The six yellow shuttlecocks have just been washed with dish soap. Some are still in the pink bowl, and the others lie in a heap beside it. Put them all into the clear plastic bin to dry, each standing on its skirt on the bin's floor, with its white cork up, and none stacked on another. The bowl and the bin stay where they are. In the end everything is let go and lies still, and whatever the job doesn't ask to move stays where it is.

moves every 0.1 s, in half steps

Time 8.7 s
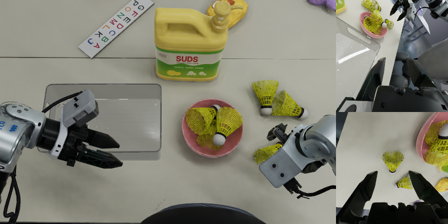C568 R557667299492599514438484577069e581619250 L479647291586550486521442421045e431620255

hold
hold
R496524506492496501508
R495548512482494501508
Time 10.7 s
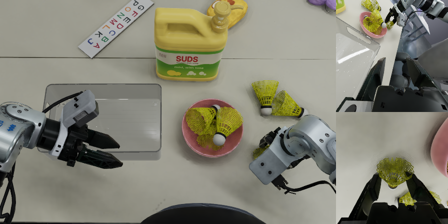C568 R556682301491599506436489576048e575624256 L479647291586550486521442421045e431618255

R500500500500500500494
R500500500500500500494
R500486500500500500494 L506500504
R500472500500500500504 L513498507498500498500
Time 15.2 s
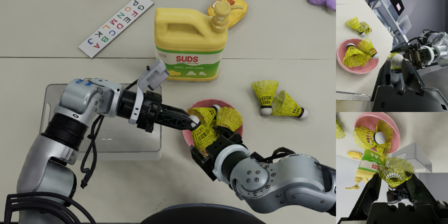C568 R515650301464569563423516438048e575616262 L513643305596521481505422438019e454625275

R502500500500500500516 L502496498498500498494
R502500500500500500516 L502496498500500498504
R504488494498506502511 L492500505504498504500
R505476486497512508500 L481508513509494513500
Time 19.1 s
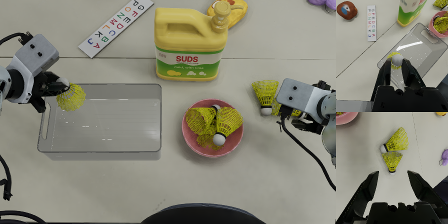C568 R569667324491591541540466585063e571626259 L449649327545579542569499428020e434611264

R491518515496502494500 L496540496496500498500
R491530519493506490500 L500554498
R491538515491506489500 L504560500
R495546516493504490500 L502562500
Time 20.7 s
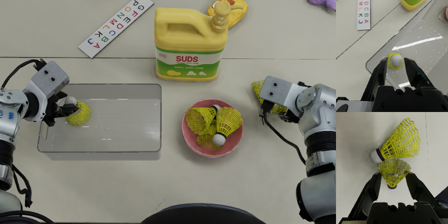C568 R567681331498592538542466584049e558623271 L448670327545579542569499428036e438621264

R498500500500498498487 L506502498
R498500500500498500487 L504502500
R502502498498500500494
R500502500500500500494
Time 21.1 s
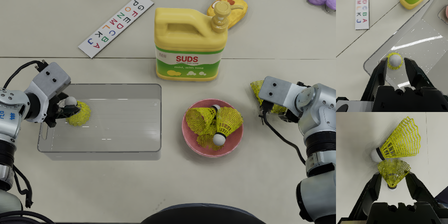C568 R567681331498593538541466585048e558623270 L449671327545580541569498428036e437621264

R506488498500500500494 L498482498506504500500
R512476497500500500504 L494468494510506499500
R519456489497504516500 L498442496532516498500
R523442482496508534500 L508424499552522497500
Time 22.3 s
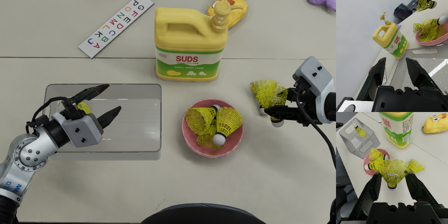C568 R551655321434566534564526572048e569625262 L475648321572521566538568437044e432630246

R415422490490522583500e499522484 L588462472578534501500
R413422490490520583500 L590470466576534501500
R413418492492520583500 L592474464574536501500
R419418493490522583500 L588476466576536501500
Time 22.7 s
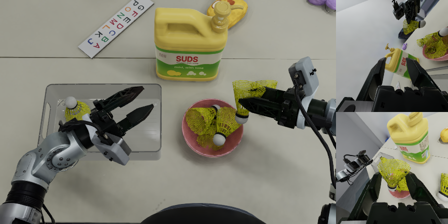C568 R533642320413527542548564560048e565632260 L493639316586486549529592475044e442637254

R430418497489522581500 L582482470574536503500
R440418500489522579500 L576490473572536503500
R458434503489522579500 L561498480570536503500
R474448504489522579500 L547504483570534503500
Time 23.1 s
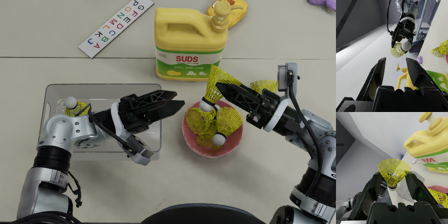C568 R520630320416487552518585550048e551640259 L506633313593468519529594515044e452635267

R494472502493516551500 L523514488544522505500
R504484500497508522500 L509522489518512507500
R508494499e510504493 L502512494
R498498496e510504495 L504502498
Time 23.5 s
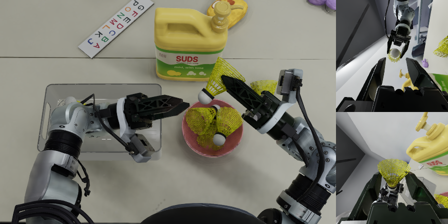C568 R522627321423476559509588547048e545642258 L508635312595469508528593525044e455631272

R494496496 L504498498
R492498497 L504496498
R496498496 L502496498
R498498496
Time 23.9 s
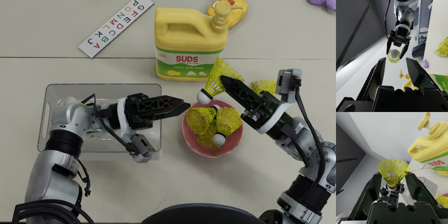C568 R521627321422475558507588547048e546643257 L508635312595469507528593525044e455631272

hold
hold
hold
hold
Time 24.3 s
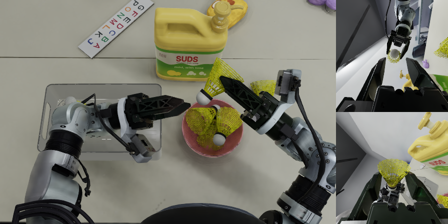C568 R521627320422475558507588547048e546643257 L508635312595469507529592525044e456631272

hold
L518490503498498500500
L536480506496498500500
L545472507
L543478507
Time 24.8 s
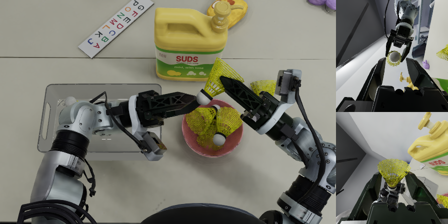C568 R521627320422475558507588548048e546643257 L514633313595470508528593524044e457632272

L532482506500498498494
L522486505500500498494
L510490501500500498487
Re510502495 L504496502500500500487
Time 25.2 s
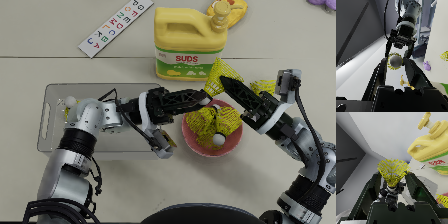C568 R521627320422476558508588547048e546643257 L518631313595469508528593524032e459632272

Re510502495 L502496500500500500487
L500498500500500500487
L500498500500500498487
L500496500500500498488
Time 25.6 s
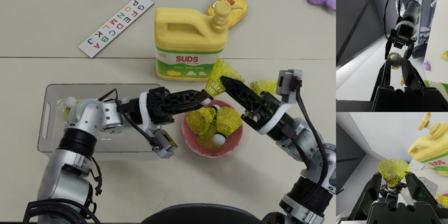C568 R521627320422475558507587548048e547643256 L518631313595470509527593524020e459632272

L500498500500500498489
L500496500500500498494
L500496500500500498494
R500502500500500500516 L500498500500500498494
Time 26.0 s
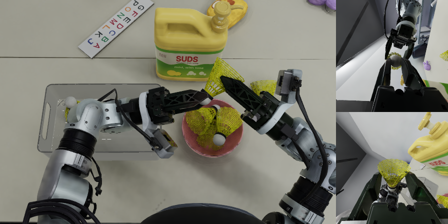C568 R521627320422475558507588548050e547643256 L518631313595469509528593524020e459633272

R502502500500500500516 L500498500500500500504
R512506495500500500511 L492502505480492503500
R523510490 L485506511460484509500
R534530498501506488500 L469506522441476510500
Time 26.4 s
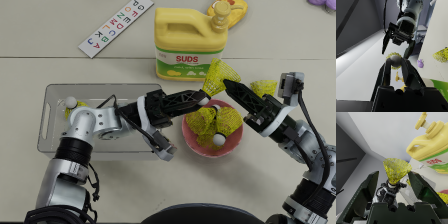C568 R523629319422477558508588547063e549643255 L517633314595475520523597510020e457636268

R537544508501510478500 L458502531433472511500
R545560517499518462506 L442502538428468509500
R548570521495520454506 L436504538426468509500
R553572520497522450500 L430508539424468509500
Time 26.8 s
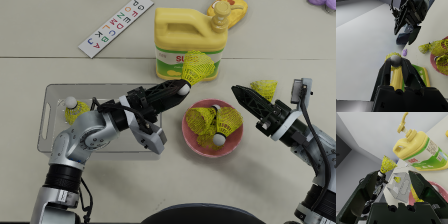C568 R530639322424495565531585543068e554644253 L507635321589496544518594473020e453642259

R555570520497524448500 L428514537422468509500
R557572518497524448500 L426522533423468511500
R561570518496524446500 L422528529423468513500
R563568518496524446500 L418536526421468513500
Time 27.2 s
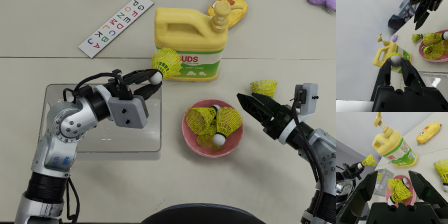C568 R539653324435519573560572535068e557644250 L494638326579525556521575437020e448640257

R567566516496524446500 L413538524421468513500
R567566514498524446500 L409538520421466513500
R571566513498524446500 L405542514421466513500
R569562511496524446500 L404548504419464513500
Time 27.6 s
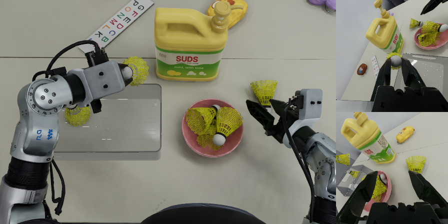C568 R548665326454539579583550524068e558645248 L480642330566555552531543415020e444632263

R569556507496524446500 L408548496419464513500
R557544508496524444500 L427544483417464514500
R545532511496524444500 L444538472417464516500
R527512510500516464500 L462532474443474512500
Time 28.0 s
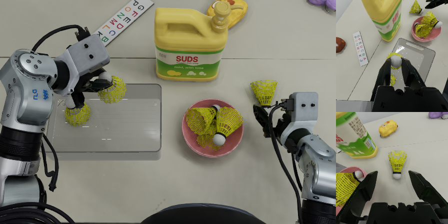C568 R556673328477552582596524511068e557646247 L471647328555577532545505411020e444623270

R518500505501508480500 L471522486471484510500
R512494503503504492500 L482514493490492505500
R508494501 L484504499498496504500
R510496501 L486502501
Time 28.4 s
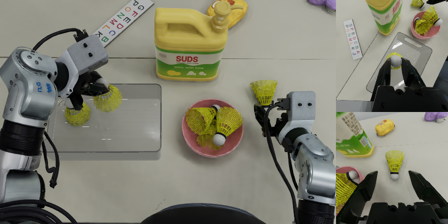C568 R556673328482553583598519510068e556646247 L469649327552581528548499412020e444621271

R510496501 L486502501
R508498499 L490500501
R506498500 L494500500
R504498500
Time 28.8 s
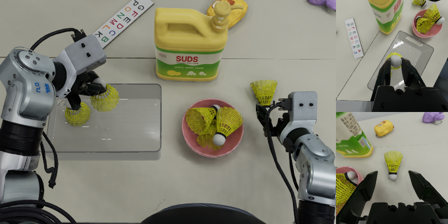C568 R557673328483553583598518509068e556646247 L468649327551581528549500413020e444621270

hold
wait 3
R499502512490502495508 L502520498
R496506524477504490508 L504538496504500500500
R496516530467504486505 L506554498
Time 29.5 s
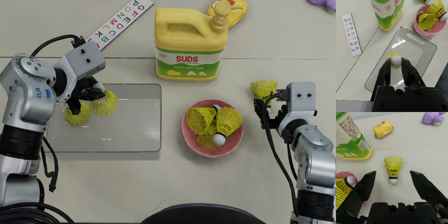C568 R557671332485557581599515507075e555644252 L467654326550582528550499413020e444623269

R498526524463506484500 L510554501506502498500
R502540524473504488500 L508552503
R500550526483502493500 L506552504
R500548526492500497500 L506546502
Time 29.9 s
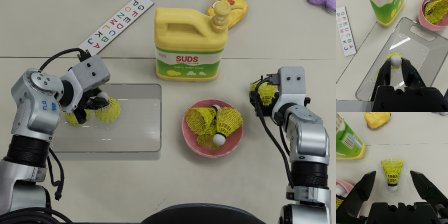C568 R556676337490568573599510504076e554637261 L467664326550581529550501413020e445628267

R500536526 L506540502
R499526518 L506532502
R501518512 L508526501
R502510506500502498494 L506518500
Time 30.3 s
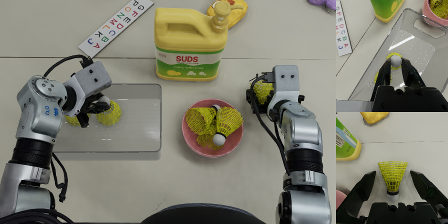C568 R556681340490569571599510504075e553634265 L467669326550581530550501413020e446630267

R502502506502502498494 L508514499
R502496506502500500487 L508508499500502500517
R500498504500500500487 L508504497500502498517
R500496504500500500487 L508502497500502500512
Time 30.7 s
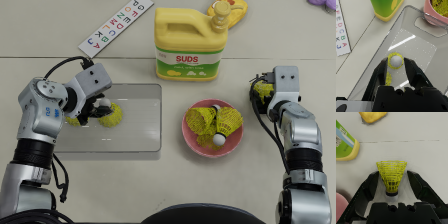C568 R556682340491569572599510503059e553633266 L467670326550581530550501413035e446630267

R500494504502500498487 L508502499
R500496502500500498487 L508502499
R500496502500500500487 L506502500
R500502500498500500487 L504500500
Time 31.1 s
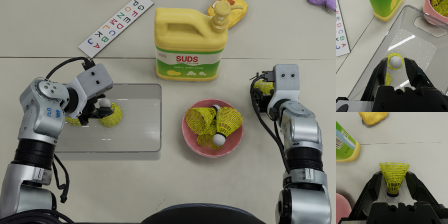C568 R556681341491569572599510503048e553633266 L468670326550581530550501413037e446630267

R500502500500500500487
R500500500500500500494
R500500500500500500494
R498478502500500500494 L500486500506502498500
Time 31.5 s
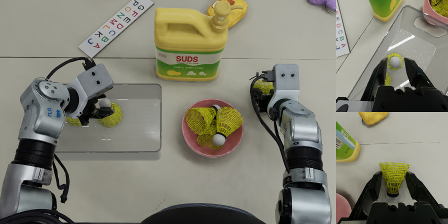C568 R556681341491569572599510503048e552633266 L468670326551581530549501413037e446631266

R494458504500500500504 L496472498510502495500
R464432508495506510500 L514452503531506488500
R439418510490514523500 L531438510549508483500
R404408504481524539500 L563424516569512477508
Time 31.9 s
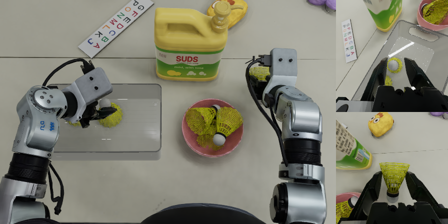C568 R551671343491570571599513500048e550631268 L470666325556574538547510412037e444633262

R390410497475532548500 L581414517576514475508
R373416489472532554500 L591414508578514475505
R381426482470536554500 L590412504581514477500
R382438476468536556500 L590418494581512477500
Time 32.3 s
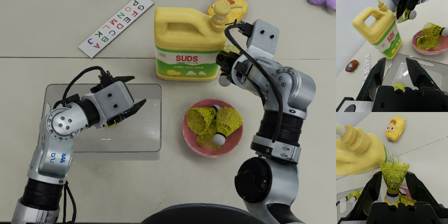C568 R528652343483576563587542473048e535620274 L488651327570537561544544422045e447642254

R374444474470532558500 L587424486579512477500
R402460477472534556500 L571440481579514477500
R422480475472536556500 L557454480579516479500
R457494483480524537500 L531482484549510487500
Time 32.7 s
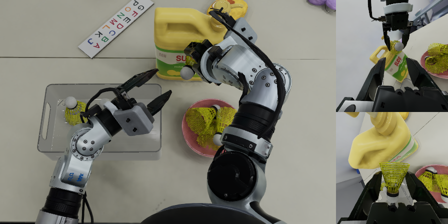C568 R513645340471578556565559452048e523613274 L498641326576501565548567443045e453646251

R477498492491510519500 L517494485522508495500
R494496500 L505500492506504500500
R492492503 L504502496
R490492503 L502504498
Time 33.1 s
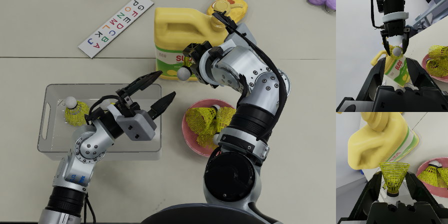C568 R511645339468578554557561445048e522612273 L500640325578493562548571449045e454646252

R490492503 L502504498
R492492501
R494494500
R496496500
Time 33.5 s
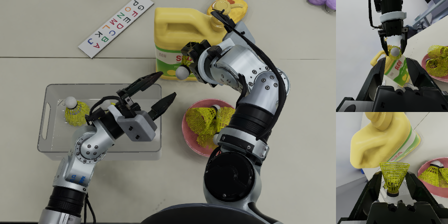C568 R510644339468578554557562446048e522612273 L501641324578493562547572449045e454646252

hold
hold
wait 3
L517496511488494501500
L532492524478488499500
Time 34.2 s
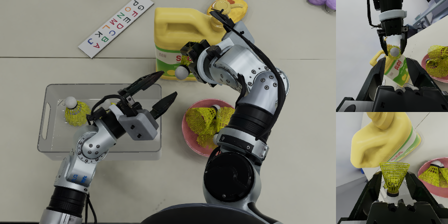C568 R510644339468577554558562446048e522612273 L502641325577495564549570447045e454646252

L540490529480490499500
L538496532490494501500
L528504524496498502494
L519506517498498502494
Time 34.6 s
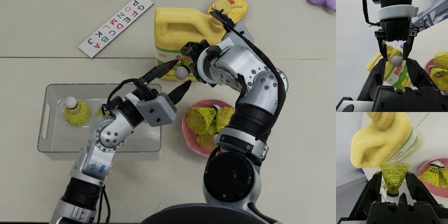C568 R510644339468577554558562446048e522612273 L508639330575498567550567445041e458646255

L509506507498500500487
L506502504498500500487
L504500500500500500487
L504496500500500500487
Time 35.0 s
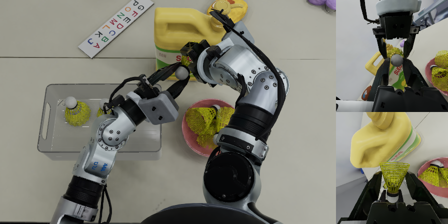C568 R510644339468578554558561446048e522612273 L508640331574499568551566445024e459646256

L506498498500502500487
L506500498500504500488
L506498498500502500488
L506500498500502500494
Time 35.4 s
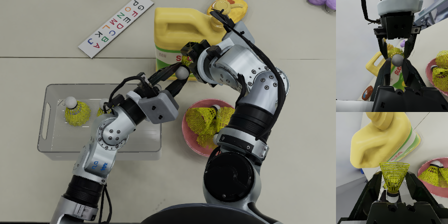C568 R510644339468578554558561446048e522612273 L508640331574499568551566445020e459646256

L504500498500502500494
R500500500500500500516 L504500498500502500494
R500498500500500500516 L502500498500502500504
R504492494510488493510 L496498496
